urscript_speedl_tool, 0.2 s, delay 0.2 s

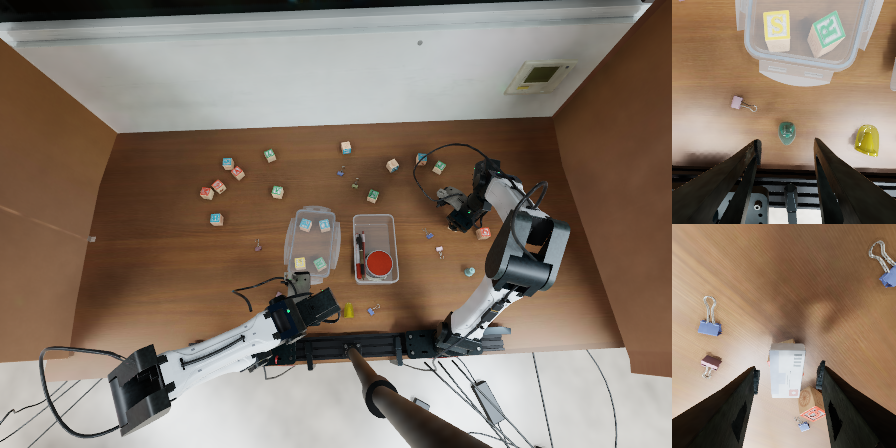R 381 873 347, 0 100 0, 72 0 70, 54. L -87 842 89, -2 96 28, 100 1 7, 50. Camera 918, 0 93 36, 100 0 0

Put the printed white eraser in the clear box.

speedl(in_tool([0.000, 0.000, 0.000, 0.00, 0.00, 0.00]), a=5) # right
rq_move(206) # right
speedl(in_tool([0.000, 0.000, 0.000, 0.00, 0.00, 0.00]), a=5) # left
rq_move(121) # left
